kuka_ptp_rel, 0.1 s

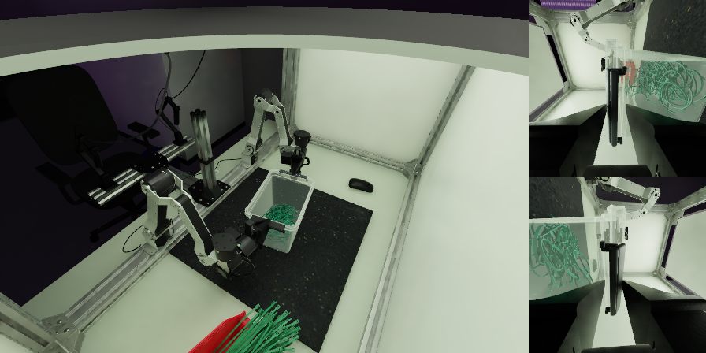R joints 1 111 45 69 -82 -89, 356 -114 168, 13 99 -1, -1 1 100, 25. L joints 7 102 28 75 79 89, 312 152 166, 29 -96 0, 0 0 -100, 29. Camera 632 -569 820, -41 65 -64, 85 53 0

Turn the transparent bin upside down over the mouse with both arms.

R: PTP_REL {A1 -0.04, A2 0.10, A3 0.00, A4 0.10, A5 -0.04, A6 -0.01}
R: GRIP(0.0)
L: GRIP(0.0)
